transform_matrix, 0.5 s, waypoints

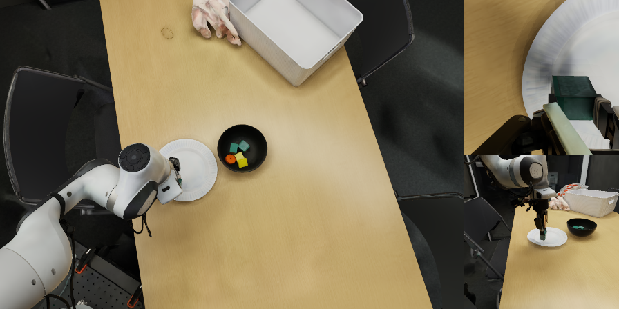R 572 -17 76, 2 -10 -100, 94 33 -2, 36. Camera 569 -243 1078, 18 12 -98, 54 -84 0
matrix: -0.334 0.942 0.017 0.572 0.938 0.334 -0.097 -0.017 -0.097 -0.017 -0.995 0.076; gripper: 0.036

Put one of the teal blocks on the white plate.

matrix: -0.319 0.947 0.038 0.589 0.942 0.321 -0.100 -0.019 -0.107 0.003 -0.994 0.053; gripper: 0.000
